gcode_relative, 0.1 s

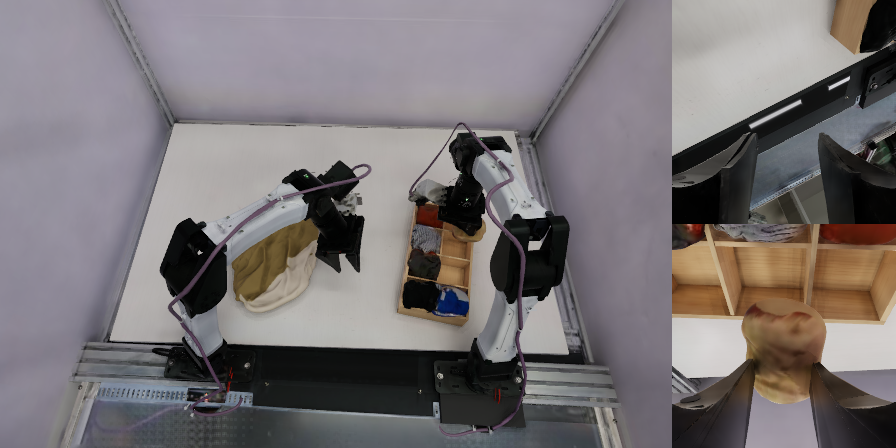R 336 -291 127, -7 -2 -100, 98 -17 -7, 36. L 213 -2 144, -8 -43 -90, -13 -89 44, 40. Camera -168 7 973, 50 3 -87, 5 -100 0

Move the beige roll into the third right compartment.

T1 G91 G1 X-2.0 Y0.7 Z-3.4 A0.1 B-0.1 C-0.1 S25.2
T2 G91 G1 X0.0 Y0.0 Z0.0 A0.0 B0.0 C0.0 S40.3
